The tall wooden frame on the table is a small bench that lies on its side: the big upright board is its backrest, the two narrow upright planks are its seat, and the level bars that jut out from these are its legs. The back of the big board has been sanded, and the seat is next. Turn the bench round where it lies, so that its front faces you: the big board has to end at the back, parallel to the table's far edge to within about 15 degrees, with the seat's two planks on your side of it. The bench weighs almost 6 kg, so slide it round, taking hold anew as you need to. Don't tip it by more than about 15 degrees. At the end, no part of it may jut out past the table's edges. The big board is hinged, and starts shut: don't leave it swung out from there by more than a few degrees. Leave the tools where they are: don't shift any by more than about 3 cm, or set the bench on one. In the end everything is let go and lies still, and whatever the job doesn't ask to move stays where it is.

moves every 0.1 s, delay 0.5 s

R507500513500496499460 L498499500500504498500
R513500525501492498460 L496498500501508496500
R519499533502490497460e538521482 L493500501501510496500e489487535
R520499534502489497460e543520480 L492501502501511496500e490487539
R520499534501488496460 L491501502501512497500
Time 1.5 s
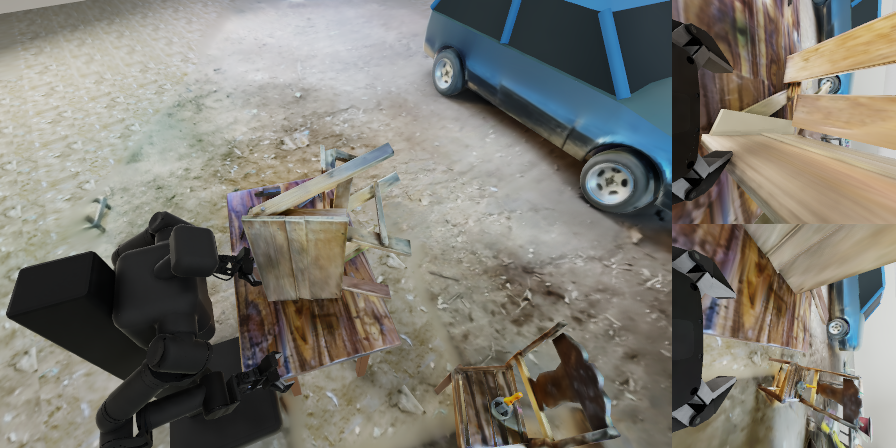C550 R459825345570559540547503412107e348763290 L421823448581557514518499402107e298761422

R513499523501493497460 L493502501500507498500
R513499523501493498460 L495501500501507498500
R515500529501491498474e534515498 L496499498500509496500
R520498534502489496490e540517500 L495499499500510496500
R514498523501493497500 L496501500500507498500e500496514
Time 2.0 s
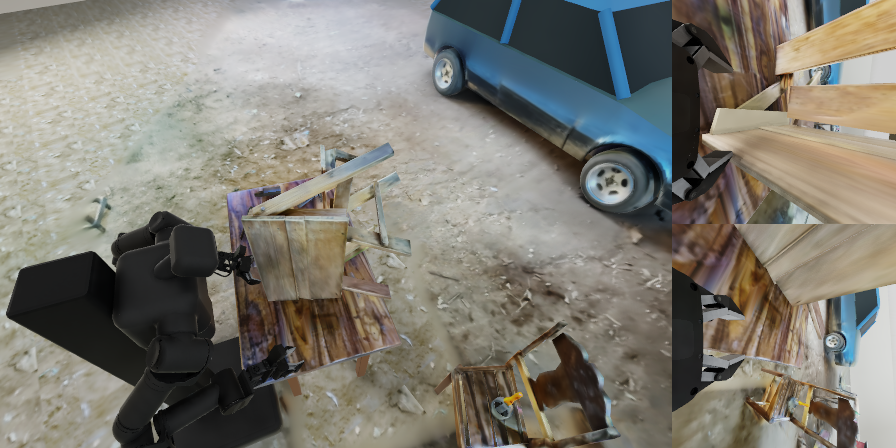C550 R466826359565556552561503421040e362770285 L419821448587549499500498400107e295757432

R514498523501493497500 L498500498500507498500
R516500529502491498500 L499499493500509496500
R520499533502490497500 L500499493500510495500
R515497522502493497500 L500500496500507497500
R514497523502493498500 L502500493499507497500
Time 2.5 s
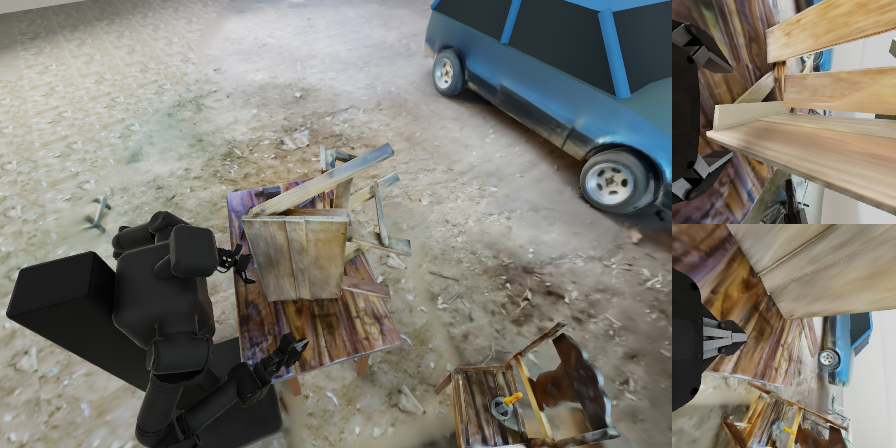C550 R473826372559552562572502430000e376778285 L418820447589544487486499401107e294756439

R516500528502491498500 L503498488498509496500
R520498534502490497500 L504498487498511496500
R515497522501493498500 L503499492499507497500
R514496523502493498500 L504499490499507497500
R516499529503492498500 L505499484499509496500
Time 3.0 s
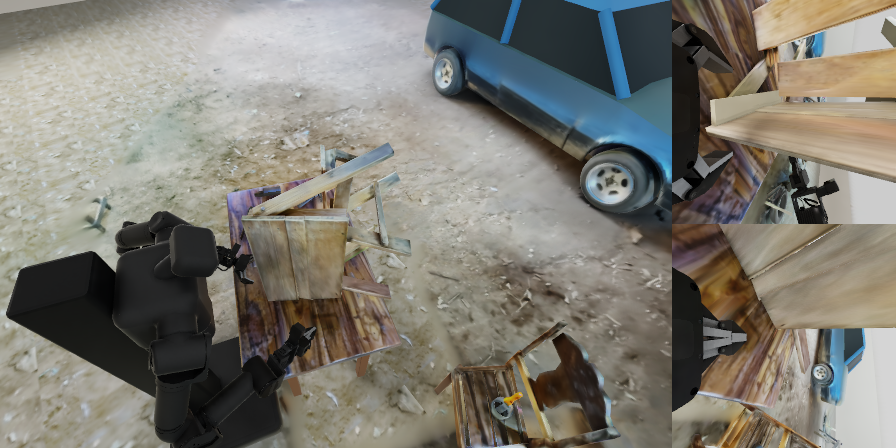C550 R479827384550549571581502441000e389783289 L417819444589537473472499404107e296756444

R520498535503491497500 L507498483499510495500
R514497524502494498500 L505499488499507497500
R513497524501495498500 L506498488498507497500
R514499530501494499500 L507498483498510496500
R516497534502493498500 L508498482498510496500
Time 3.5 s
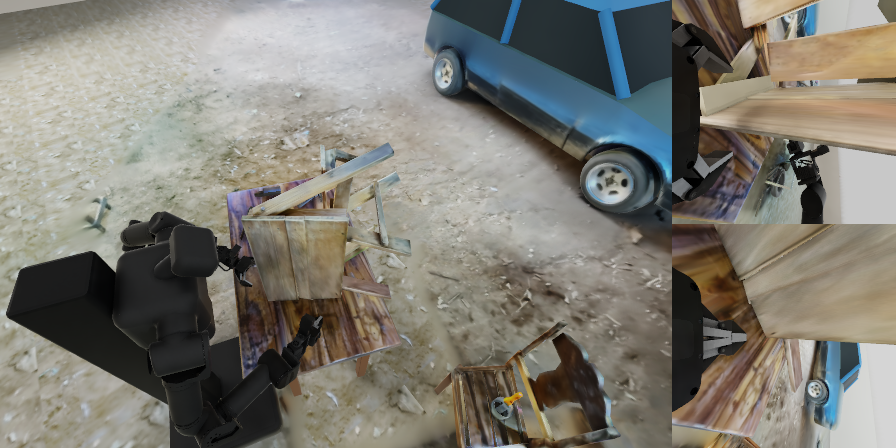C550 R486827396541545579588502453000e401785295 L419818438586532460458499409107e298759448

R513496524502495498500 L506498488498507497500
R509497520 L505498490498505498500
R508498519e517497510 L504499490499505498500
R506498519e517496509 L504499490499505498500
R506498513 L504499492499504498500
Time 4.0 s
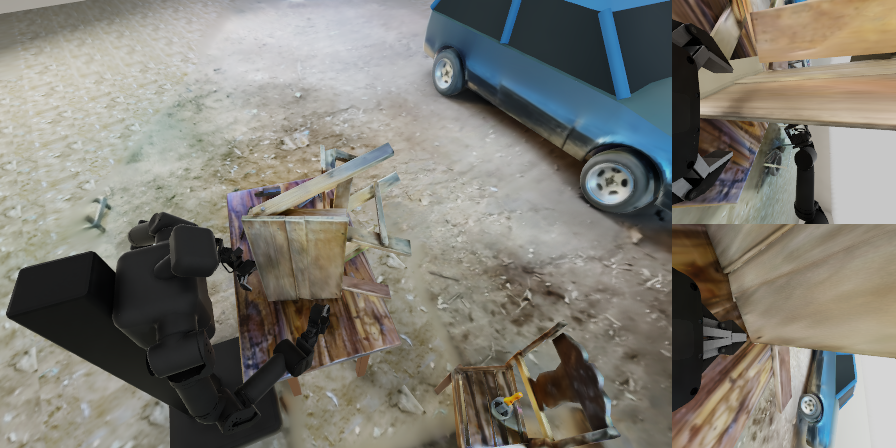C550 R493827411532542585594500465000e414787305 L421817429580524445443499418107e304763451

R504498509 L503499495499503499500
R503498509 L502500496499502499500
R503499508 L501500497500502499500
R503499508e510496502 L501500496500502499500
R503498507e511496501 L502500496499502499500
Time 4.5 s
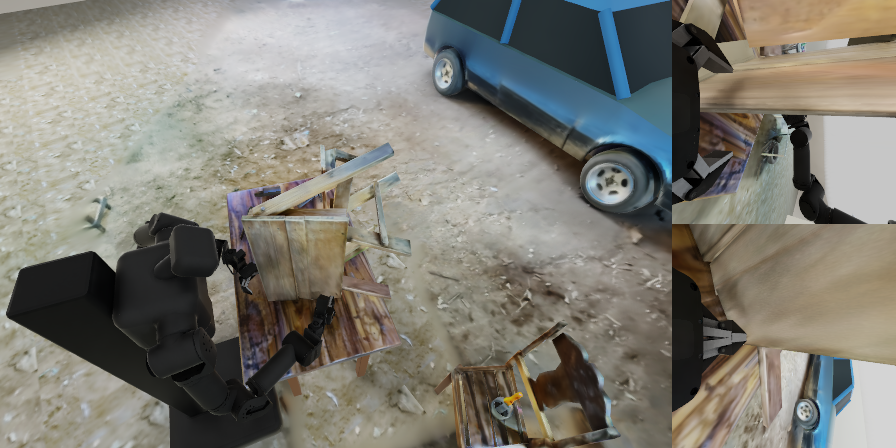C550 R497827419530541586594500467000e421786311 L423817425576520438437499422107e307766453

R503499506 L502500496499502500500
R503499507 L502499496499502500500
R502499506 L501499497
R501498503
R501498501e505498498
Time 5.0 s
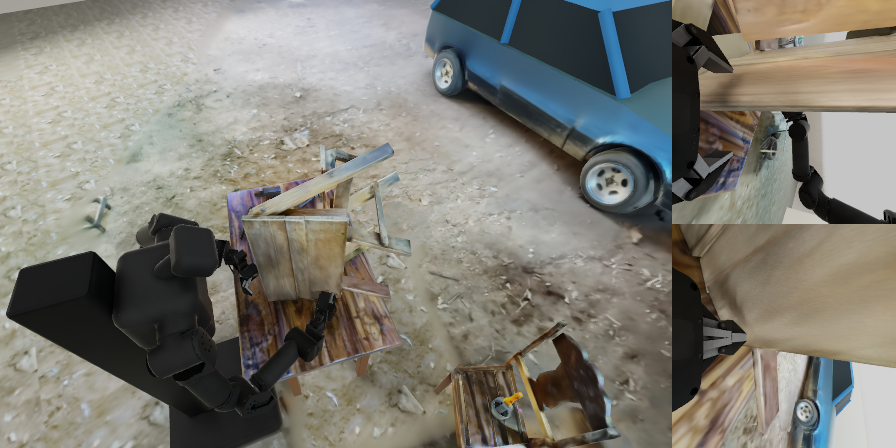C550 R498827423530541586594500467000e424785314 L424816423574518435434500425107e309768453

Re505498497
hold
hold
hold
hold
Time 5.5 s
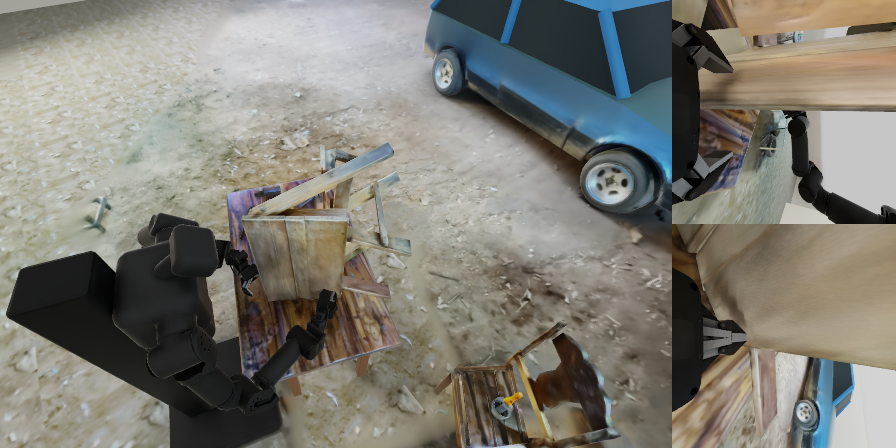C550 R499827424530541586594501466000e426784314 L424816422573518433433499426107e310768454

hold
hold
hold
hold
hold
R501500503 L501500496
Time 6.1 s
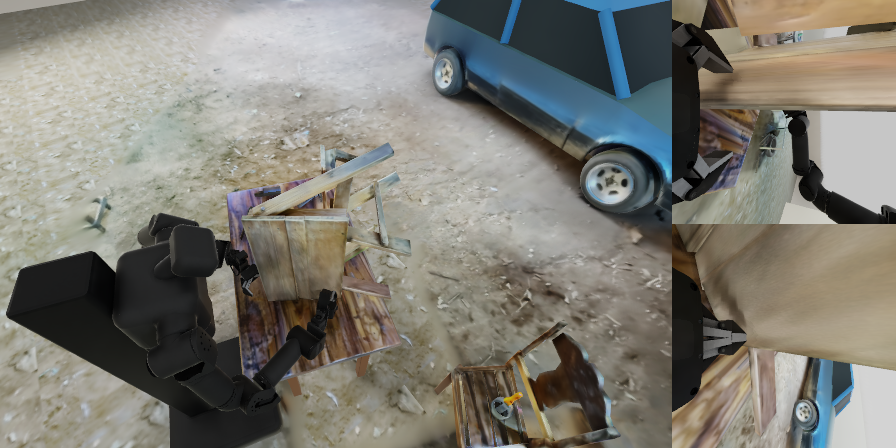C550 R499826424530541586594500467000e427784314 L424816422572517433432499426107e310768454

R502500506 L502499492
R502499508 L503498490
R501498508 L503498491
R501497506e509496501 L504497490
R502496505500499500500e511495499 L504494490
R504496503499497500500 L505492484
R504495504 L506491478
R505495504500498500500 L508489473
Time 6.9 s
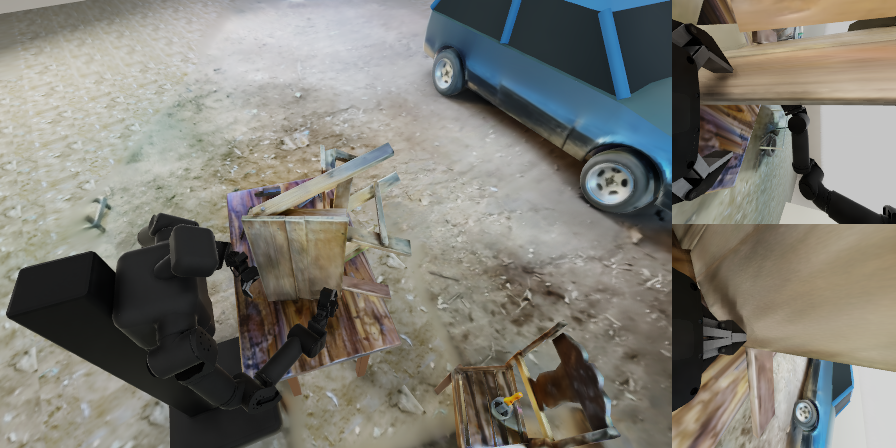C550 R500826426531541586594500467000e428783315 L425816419572518433432499426107e310769453

R505494506501497500500 L510488470
R505492507501496500500 L512488469
R504491508501496500500 L513487469
R503490509501496500500e513492503 L514487470
R502489510501496500500e513492503 L515487470
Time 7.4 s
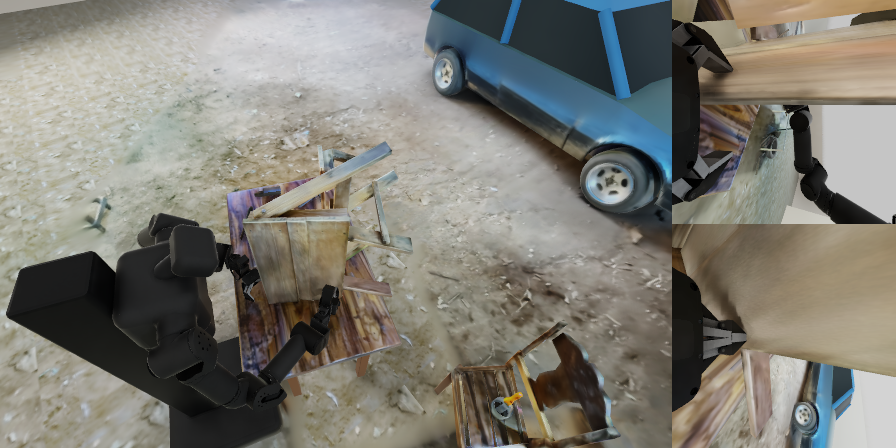C550 R502824428528542586595500469000e432781316 L428815414573519435434499425107e310770451

R501489510501495499500 L516487471
R501488511502495499500 L517486472499501497500
R500488511502495500500 L519486472
R500489512502495500500 L520486473
R499489512502495500500 L521485475
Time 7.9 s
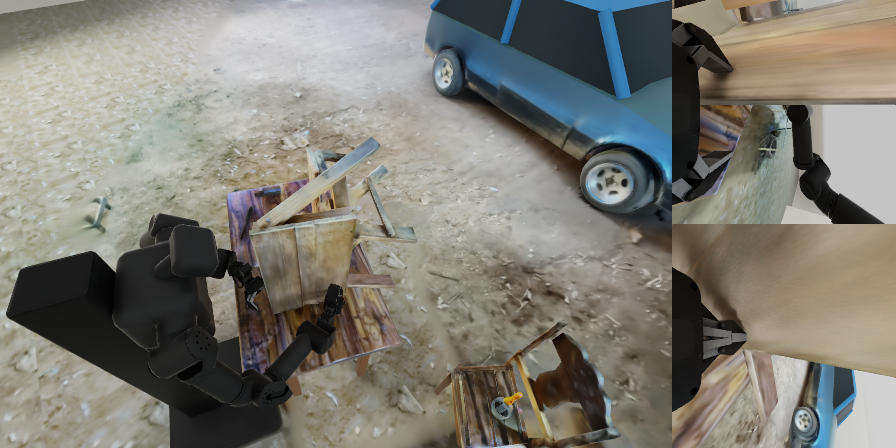C550 R506823428525543587596500473000e437779318 L434813402573520435433499425107e314774446

R499489513502495500500 L521486476499500498500
R498488513502495500500 L523485476
R498488514502495500500e511491507 L523485477
R497488514502495500500e511491507 L524485478e524511499
R497488514502494500500 L525486479e526511502
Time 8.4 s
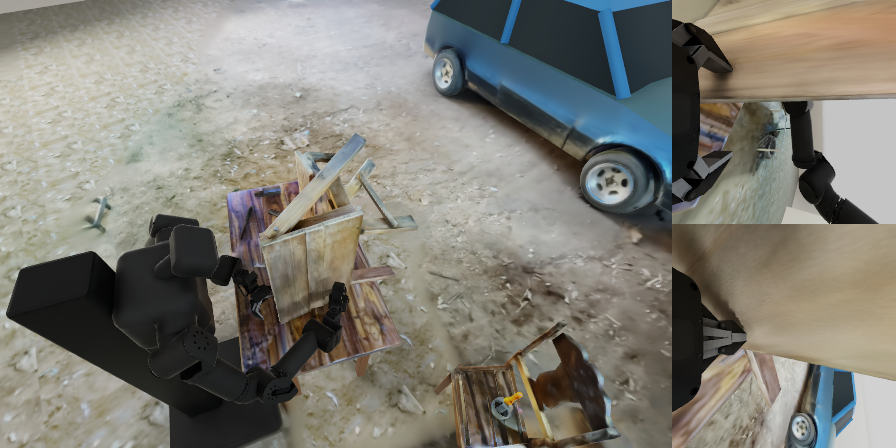C550 R510820429520543588598499478000e442776319 L443810391573520435433499425107e320780441

R495489513502495500500 L521487482
R495489513502496500500 L519488486
R493492499502497501514 L500490501
R493493485502497501509 L482492514e484491521
R493497484501498501507 L480500518e482489522
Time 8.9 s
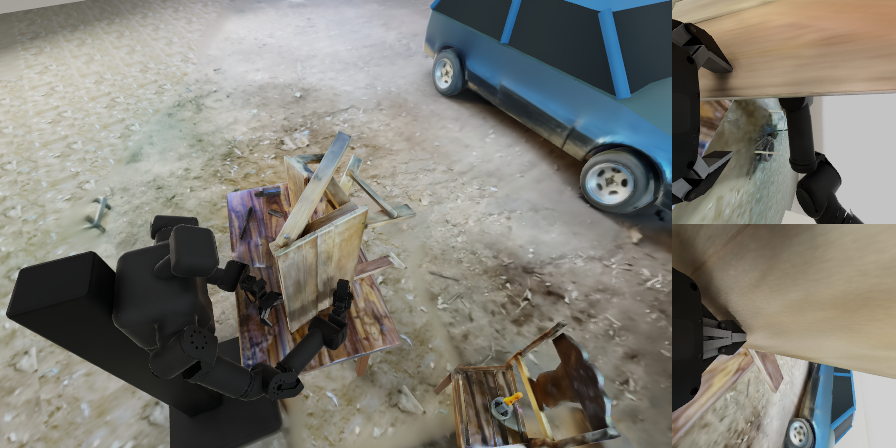C550 R513818431517543589598499482000e445773321 L453807383574519435434500425107e328784438

R496501479501499500513 L480503520
R498502472501501500512 L478500524500499500500
R500503465500502501509 L474503529
R499503476 L481503520
R496502477501502500519 L486503523500498501500
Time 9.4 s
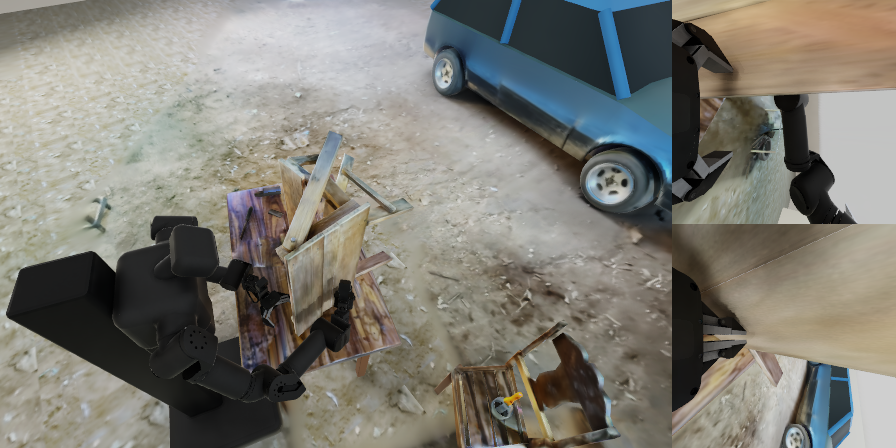C550 R513814429513541590599500486008e447772318 L453803383573517434433500426107e330785441

R492500473502504500519 L487500530
R491501467502506500513 L485502536501498501500
R493502477501504500500 L490502525
R490502478502504500522 L492502525501498501500
R489498474504506500521 L493501532500497500500
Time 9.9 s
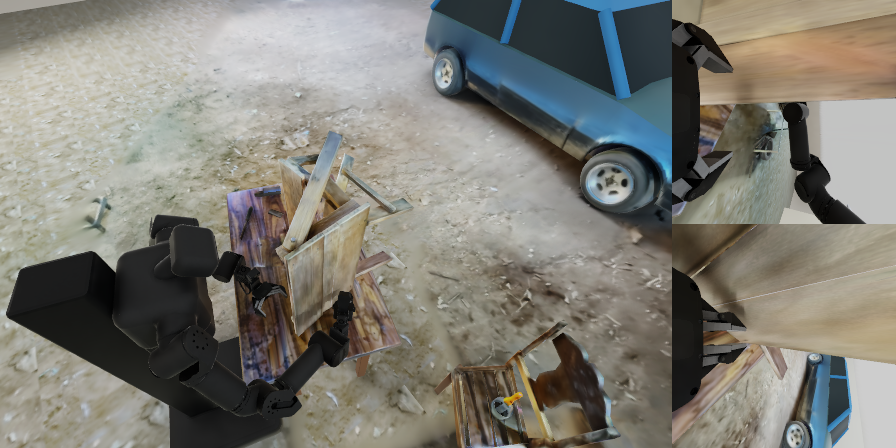C550 R512813416515539591599500484025e443773306 L444803395574516435434499425107e320778449

R486501468504508500515 L492503538501497501500
R489502477502505500500 L494504527
R486502478502505500522 L494502527501498501500
R486498475504508499522 L493502532501497500500
R482501470504508500515 L492503538501497500500
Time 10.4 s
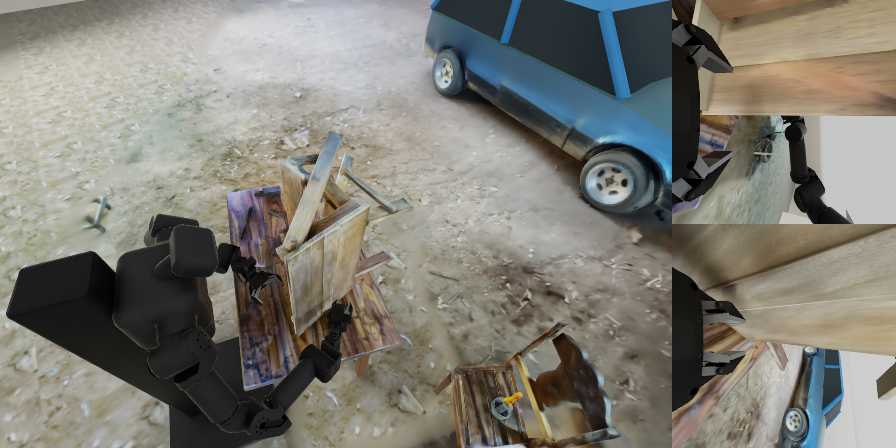C550 R508812403524534591597500474055e435773294 L439803410576517437437499423107e315772454

R486503479502505500500 L494503527
R486502480502505500518 L495503528501498501500
R482499477503506499517 L494502532501497501500
R478502472502506499513 L493503538501497501500
R483503481501504500500 L494502527
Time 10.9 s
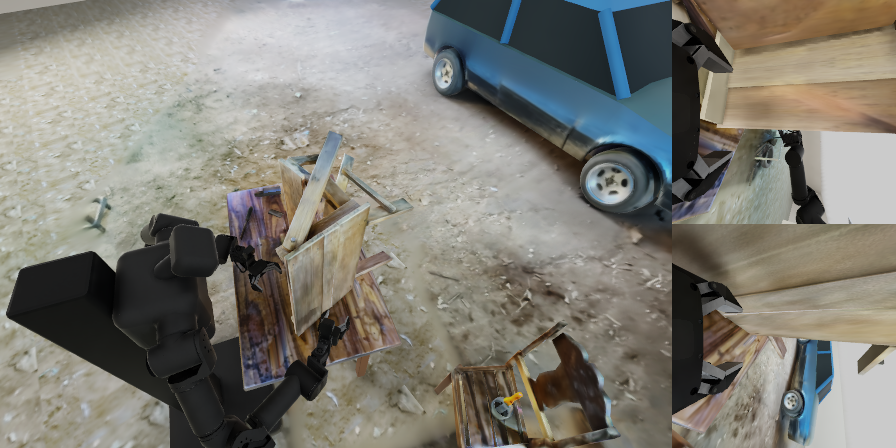C550 R502810390536527589593500462080e425773282 L436803425578517440439499420107e312768458

R482503483501503501509 L495502528501497501500
R478500481502503500508 L494502532501497500500
R473502478501503500506 L492503538501497501500
R480503484 L495502527
R478503487e482493490 L495501527501498500500
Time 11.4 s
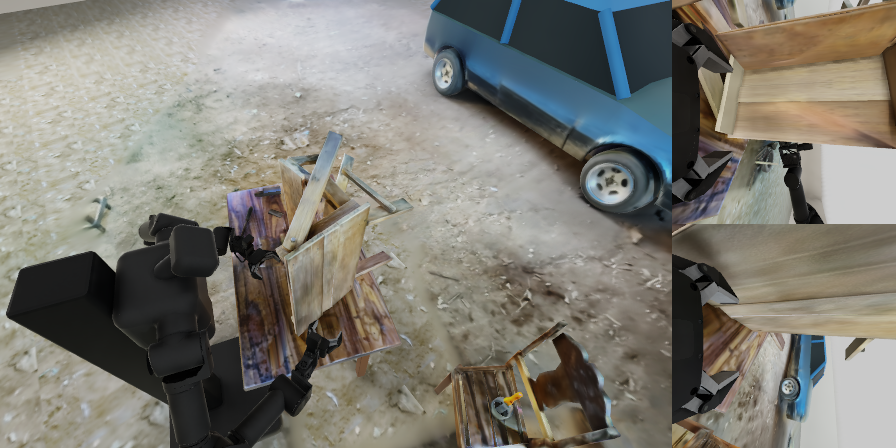C550 R495810380545523586589500454097e415769272 L434804440580518443442499419107e310764461

R474501487e480492489 L493501532501498500500
R469503486500501501500 L493502539501497501500
R478503490 L496501527
R477503498 L496501527501497500500
R473501503 L494500532501497500500
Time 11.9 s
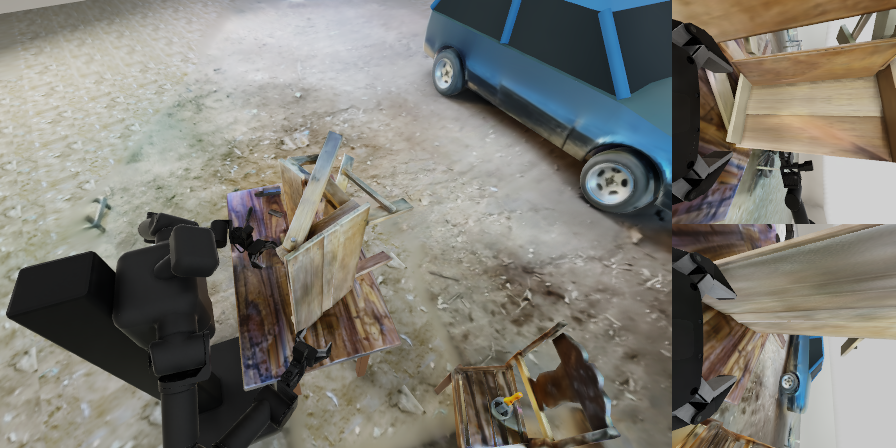C550 R486809373549521585587500450105e408765266 L431805453582519446445499417107e310763464

R467502506 L493501539501497500500
R475502504 L496500528
R481501513 L498500528501497500500
R484501521 L497500531
R485500524 L496500533501497500500
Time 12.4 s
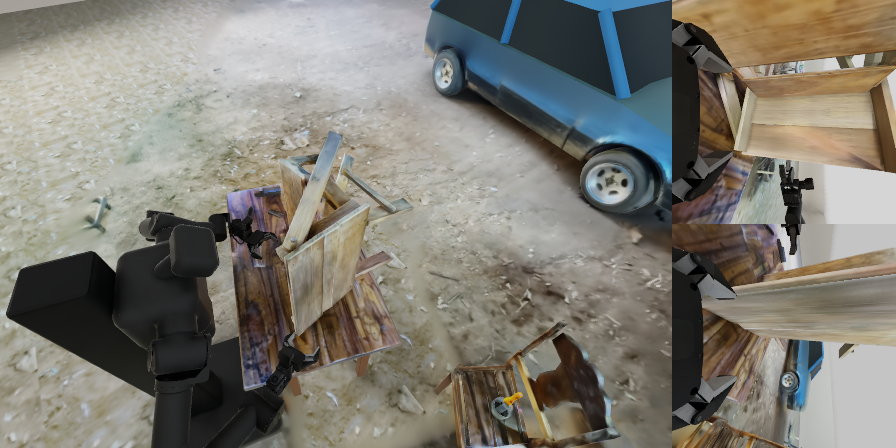C550 R474809369550521584586500449105e401761262 L428805467584520449448499415107e311762466

R488499520 L498499528
R493499512 L499499516
R495500510 L502499513500499500500
R495500510 L504500513
R495499511 L505500513
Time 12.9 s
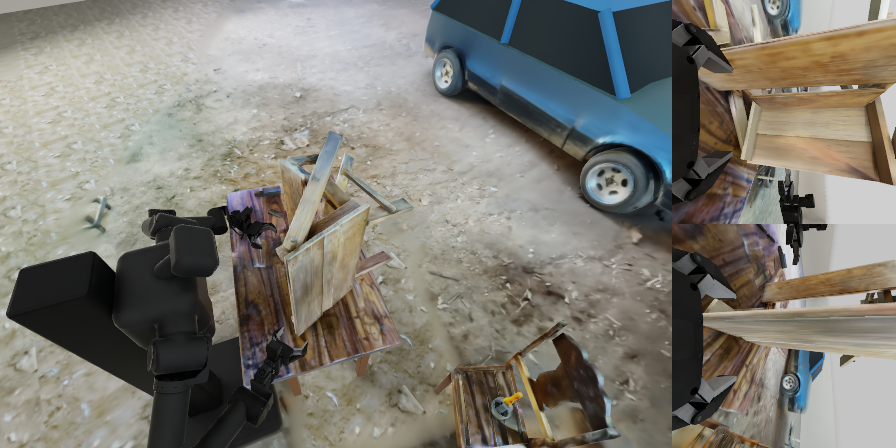C550 R464810376549522584586500450105e397762262 L426806483585520452451499413107e313762469

R496500509 L504500511500499500500
R497500508 L503500509
R497500506 L502500507
R497500506 L502500506
R497500506 L502500506500499501500
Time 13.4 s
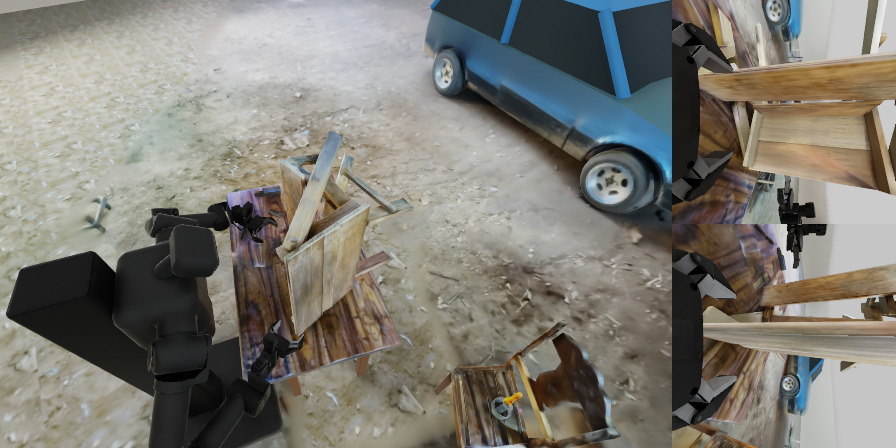C550 R460810382549521584586500450105e395766265 L426806491586520454453499412107e316762471

R497500506 L503500506
R498500504 L502500505
R499500502 L501500503
hold
hold
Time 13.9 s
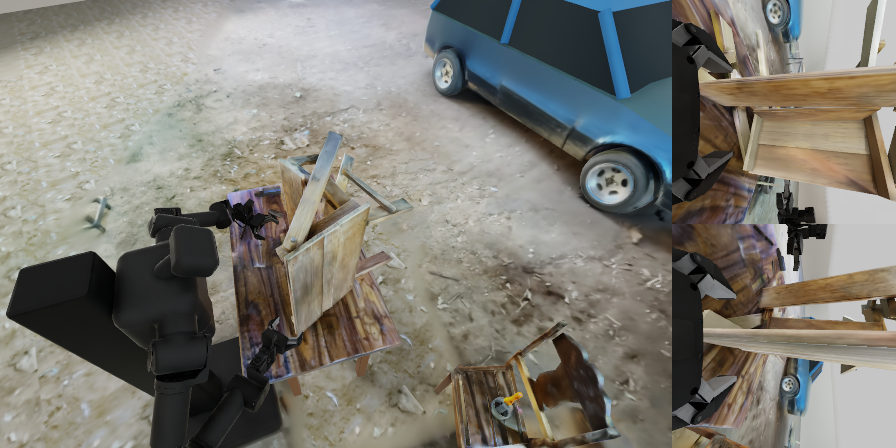C550 R459810385549521584586500450105e395768267 L428806495587521455454499411107e318763472

hold
R506500504 L512500503
R512500507 L525500507
R515500509 L534499509
R516500510 L537498510
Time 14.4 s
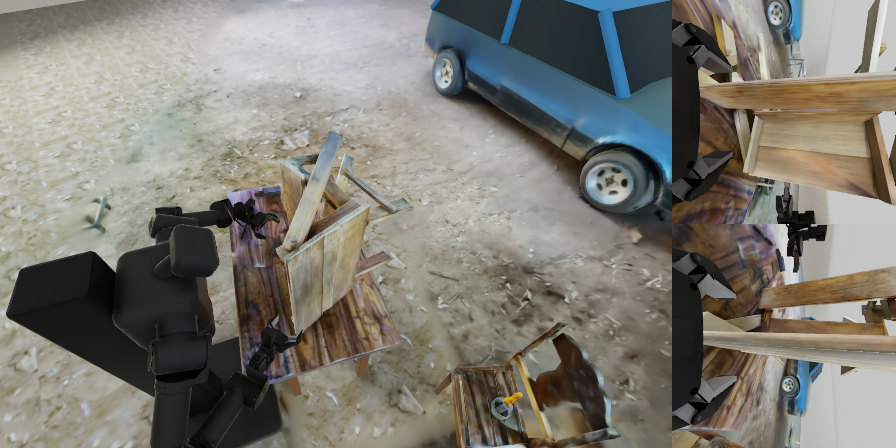C550 R458810386549521584586500450105e395769268 L428806496587521455454499411107e320763473

R517500511 L538497510
R512499507 L527497508
R512500507 L523497493
R515501508 L523500478
R519500509 L526499470
R512499505 L516499481
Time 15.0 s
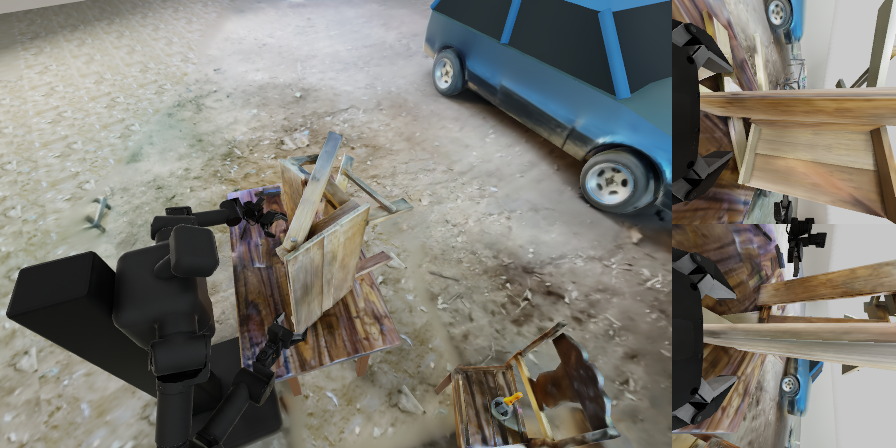C550 R465810390549521584586500450105e397772272 L443807500587521455454498411107e329767476

R507500500 L507498485
R506501497 L503500485
R507501495 L498501485
R506500495 L494502489
R506500494 L493502492500499500500
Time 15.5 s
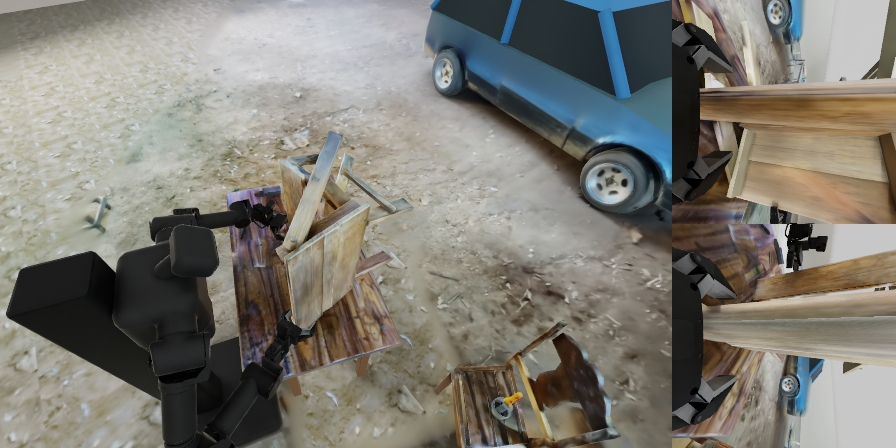C550 R471810394549521584586500450105e401775276 L453806494587521455454499411107e335769476

R508500494 L493501492
R512500492 L491501489500499500500
R517500489500502499500 L489501486
R524500486e503500501 L486502480500499500500
R527501485 L485502478500498500500
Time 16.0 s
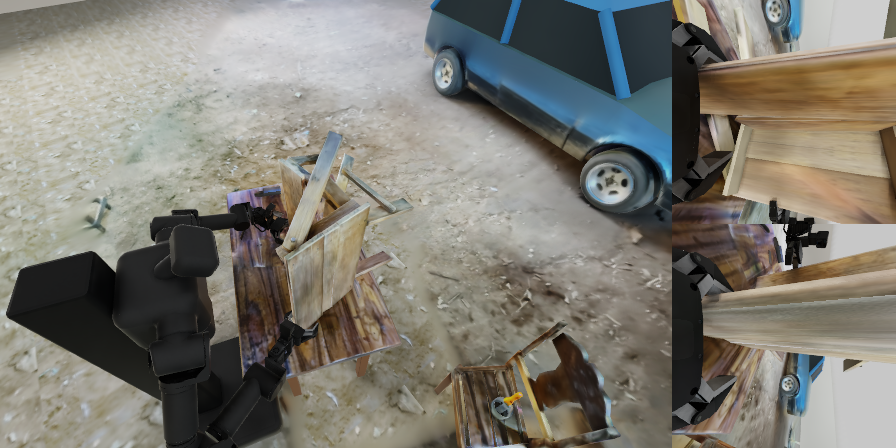C550 R474810392549521584586500450105e402775276 L453806488587521456455499411107e332769475

R531501484499503499500 L484502475499498500500
R531500486499503499500 L484503474499498501500
R531500487 L484504474
R531499488 L485503473500499501500
R530499489500502499500 L487503473500498501500
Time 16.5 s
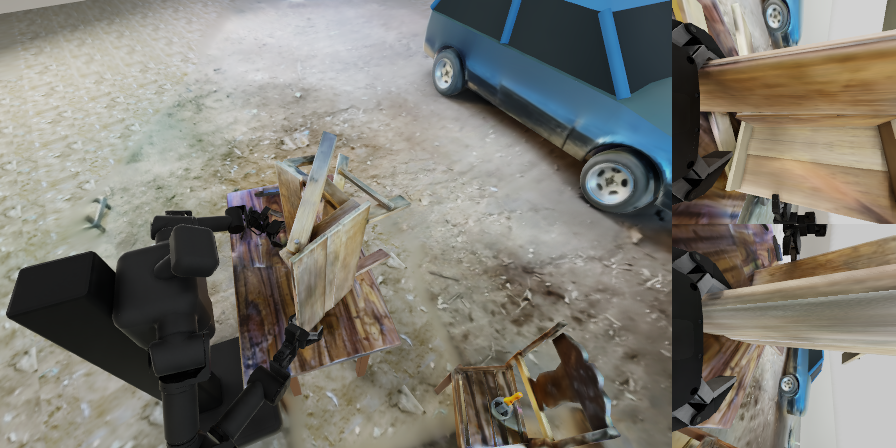C550 R480810389549521585587501450106e403775276 L449805483589520459458500409107e326768472

R529499490500503499500 L487503472499498501500
R529499492 L488503472499498501500
R529499493499502500500 L489503471
R530499493499503500500 L490503471499499500500
R530498494 L491503471499498500500e488500481
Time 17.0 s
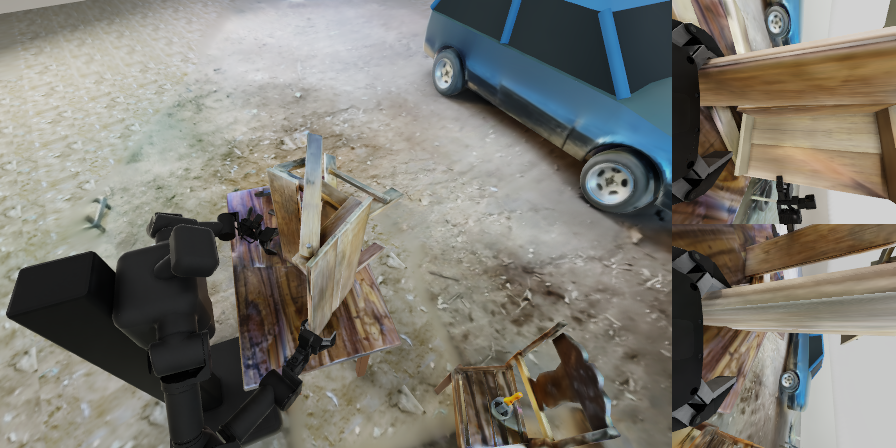C550 R493810384551521584585501448106e408775277 L443805473591521463462501407107e317766467

R530498495 L492502471
R530498496500502499500 L493502471498499501500
R530498497500503499500e511505514 L495502472499498501500
R529498497500503499500 L495502472
R529498498 L496501472499499501500
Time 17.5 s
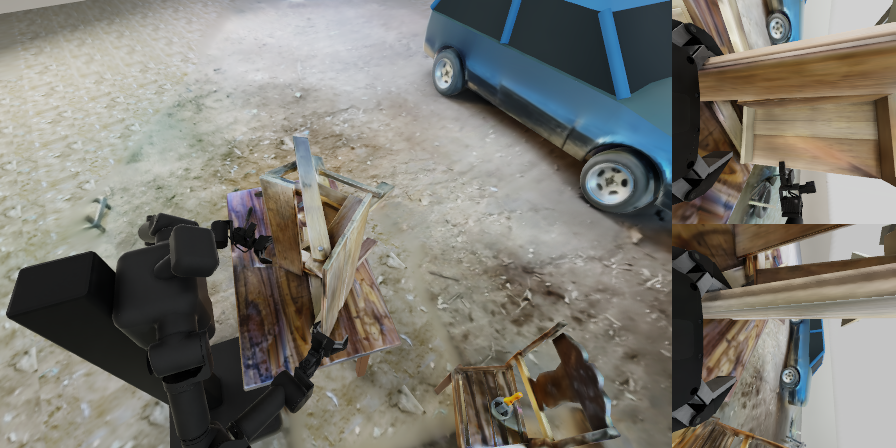C550 R506810381553522582584501446107e414776281 L438805461593520468467501405107e309765459

R529498499500502500500 L497501472499498500500
R529498501 L498501472499498500500
R529498502500503500500 L499501472499498500500
R528498503500503499500 L500501473499498500500
R528498503 L501500473
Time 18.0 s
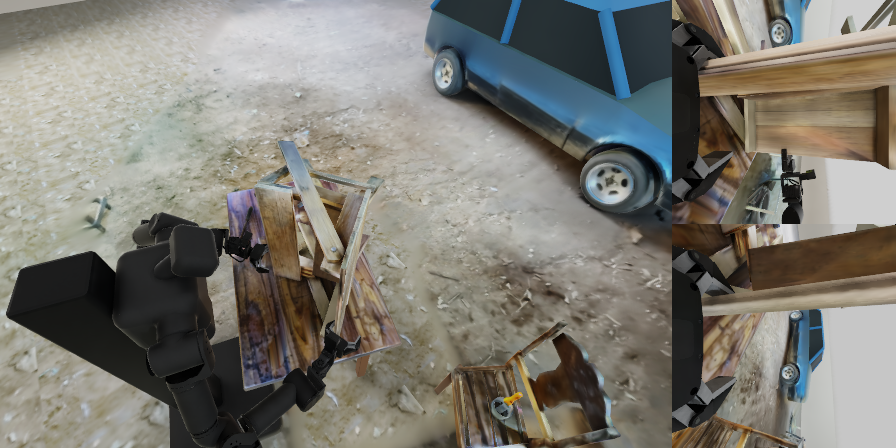C550 R517810381554521581583500444107e420778286 L436806451594521472471501404107e306764453

R528498504 L501500473498499501500
R527497505500503499500 L502500473499498501500
R527497506500503500500 L503500473499498500500
R527497507 L504500473499498500500
R526497508500502499500 L506499474499498500500
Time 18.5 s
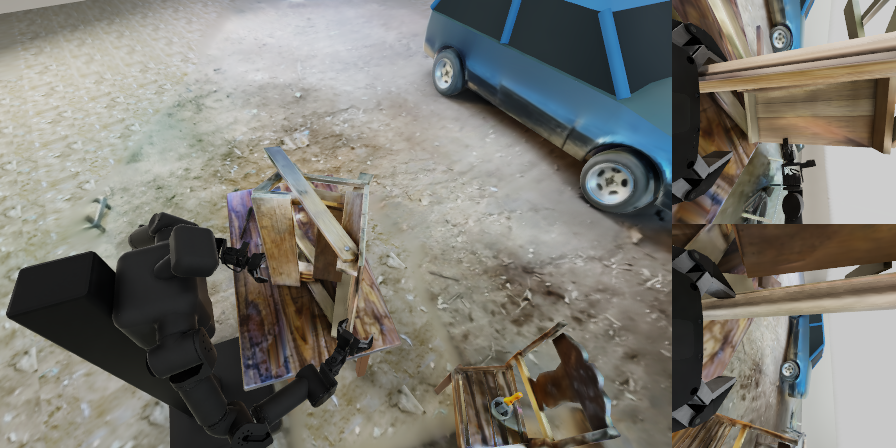C550 R530810383556521580582500442107e428778295 L436806438595520477476501403107e304765446

R525497509 L507499474
R525497511501502500500 L508499475499498500500
R522497511 L507499477
R516496507 L505498484
R512497506500502499500 L505498487
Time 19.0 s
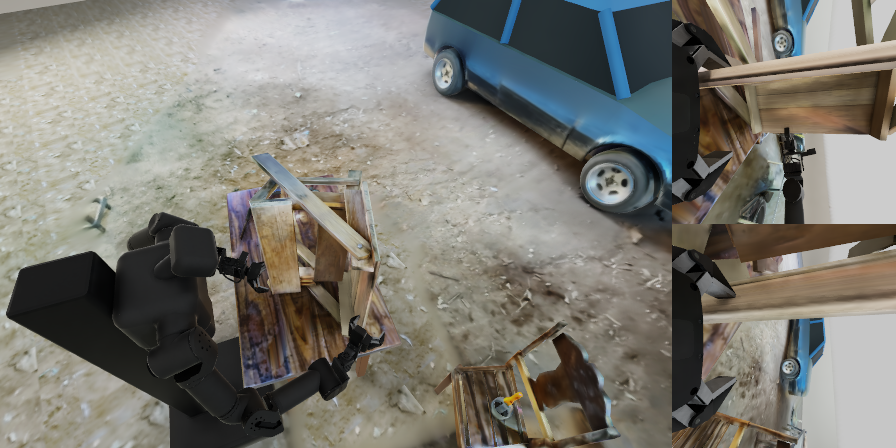C550 R541811386558522579580500441107e436777303 L438806428596521481480501402107e304767440

R512497505 L505498487
R511498506499502500500 L505498487
R509498505 L504498489e504503504
R507498503 L503498492e503502507
R506498502500503500500 L502499492
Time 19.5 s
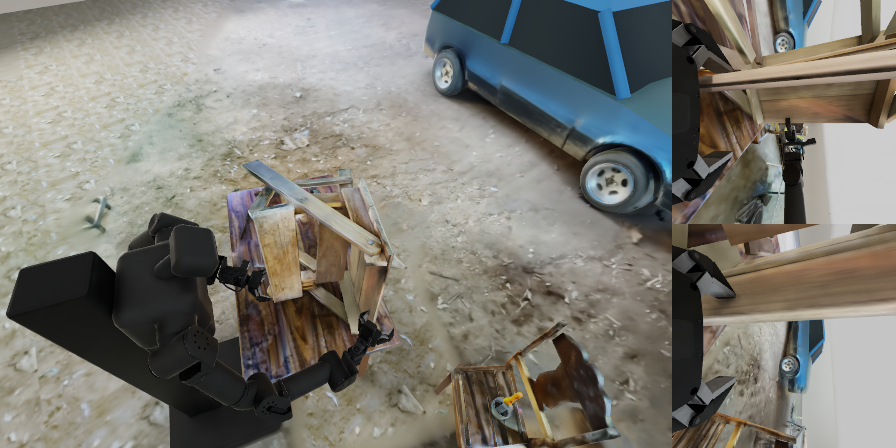C550 R551810391560521577579500439107e443774313 L441806419596522483483500401107e305770435

R506499502499504501500 L503499492
R506499503499504501500 L503499492
R506498503499504501500 L503499492
R504498502 L502500494
R502498501 L501500497e502501505
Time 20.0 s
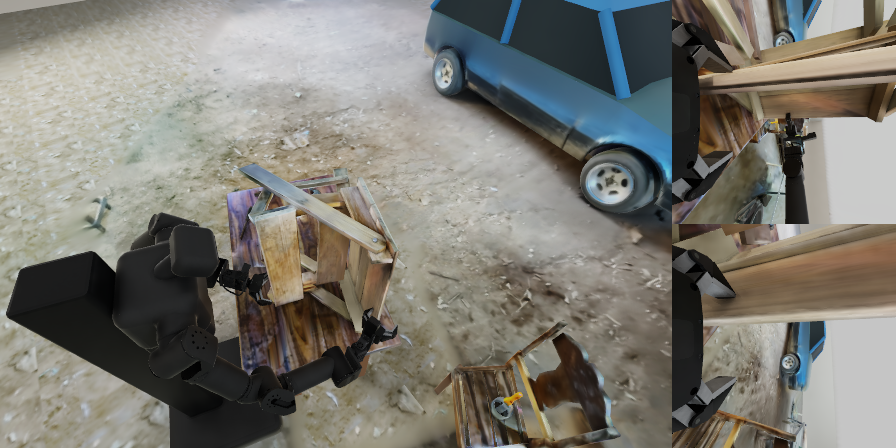C550 R554810393561522576578500437107e446772317 L442806415596521484483500401107e307771435

R501498500 L501500498e502501506
R501498500 L500500498
R501498500 L500500498
R501498500 L500500498
R501498500 L500499498
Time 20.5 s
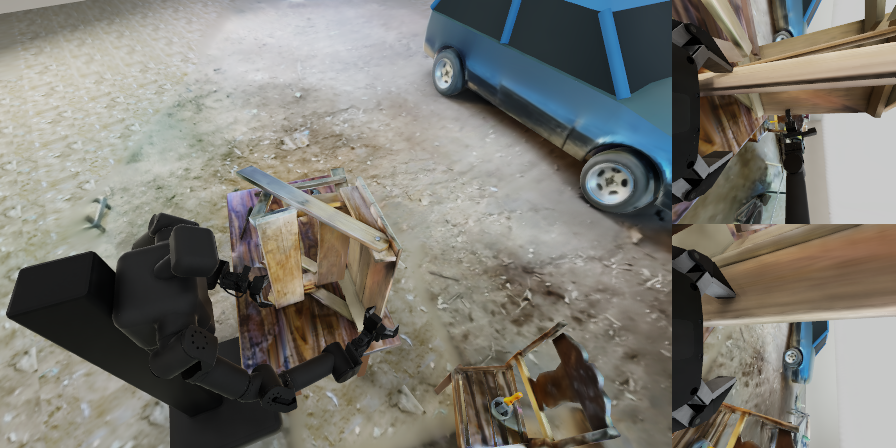C550 R556810393565525572574500433107e446772318 L444806413596521484483500401107e308772435

R501498500 L500499498
R501498500 L500500498
R501498500 L500500498
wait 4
R492497491 L490500501
R484495482 L481500504
R476502472 L473501508
R472505470 L470500510
R474505472 L472501509
R475505473 L473500508
R476505476 L476499507
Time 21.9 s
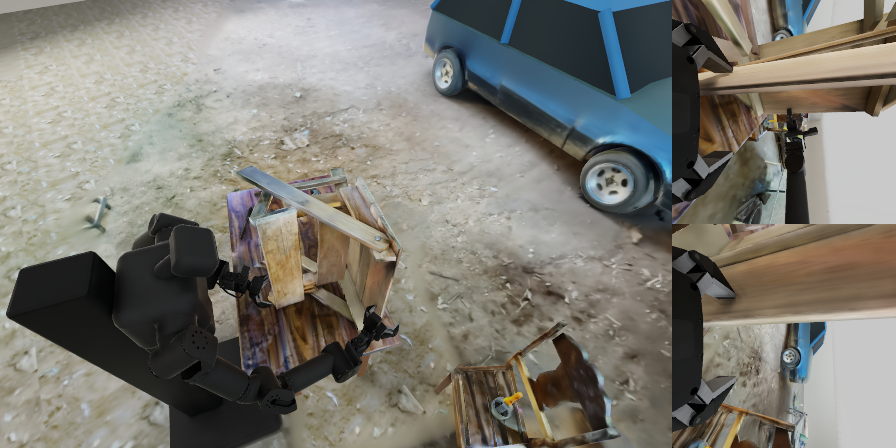C550 R555807392566523572574500432106e444773315 L442806412596520482482499402107e307771437

R479505479 L478499506
R482507483 L483499506
R488507488 L489499505
R490507490 L491499505
R490506490 L491498504
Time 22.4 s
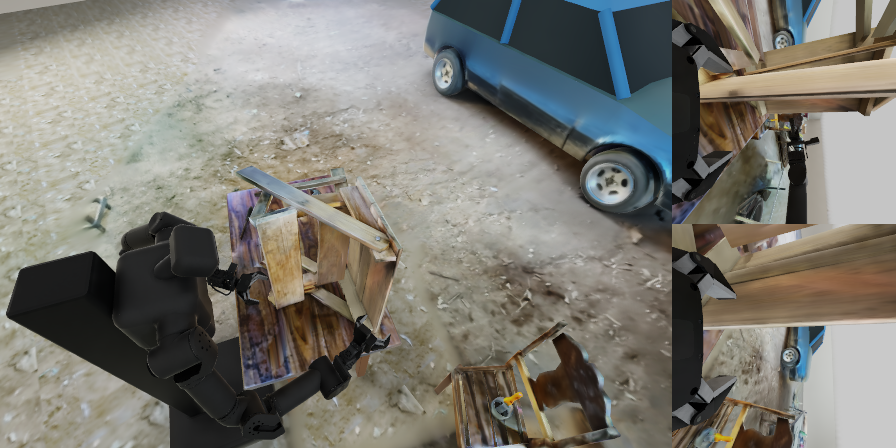C550 R545803380566523572574500432106e434776299 L429805415596520482482499402107e298761440

R490507490 L492499504
R491507492 L494499504
R492507493 L495499504
R493507493 L495499504
R493507493 L494499504
